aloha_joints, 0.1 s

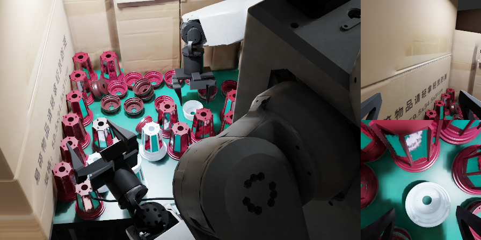R joints -57 -40 90 78 5 23 72, 509 -133 49, -35 21 -91, 51 86 0, 73. L joints -47 4 3 -138 7 -10 -1, 359 245 344, 98 1 20, 0 -100 3, 89. Camera -196 434 1109, 50 -37 -79, -59 -81 0
[-0.814, 0.072, 0.060, -2.414, 0.119, -0.168, -0.009, 0.99, -1.004, -0.692, 1.570, 1.368, 0.090, 0.405, 1.252, 0.81]

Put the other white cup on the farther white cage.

[-0.814, 0.072, 0.060, -2.414, 0.119, -0.168, -0.009, 0.99, -0.988, -0.674, 1.563, 1.349, 0.095, 0.411, 1.257, 0.83]
